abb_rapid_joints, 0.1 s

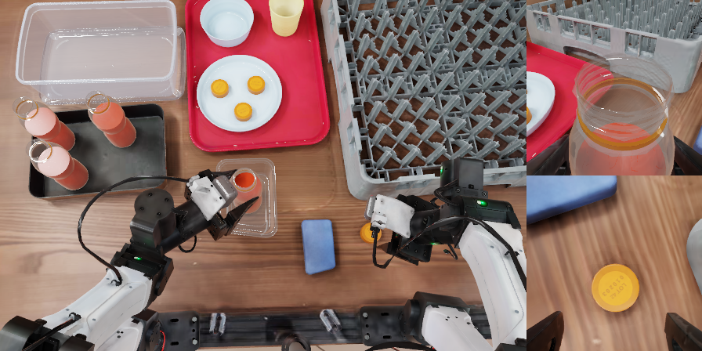R joints -8 65 31 -52 -25 -81, 170 -208 60, 13 39 -91, 95 -31 0, 62. L joints -22 69 7 41 33 13, 245 62 123, 55 -79 -27, -82 -57 -1, 59. Camera 24 31 890, 30 -1 -95, -3 -100 0
T_ROB_R: MoveAbsJ [-8.5,64.8,31.3,-52.3,-24.6,-80.7], vmax, fine, tool0;
T_ROB_R: g_MoveTo 62.2;
T_ROB_L: MoveAbsJ [-22.0,69.4,7.3,41.4,33.5,12.6], vmax, fine, tool0;
T_ROB_L: g_MoveTo 59.2;

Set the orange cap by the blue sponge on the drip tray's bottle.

T_ROB_R: MoveAbsJ [-8.4,65.2,31.1,-52.2,-24.8,-80.4], vmax, fine, tool0;
T_ROB_R: g_MoveTo 61.6;
T_ROB_L: MoveAbsJ [-21.5,71.0,5.7,38.7,32.6,13.4], vmax, fine, tool0;
T_ROB_L: g_MoveTo 48.0;
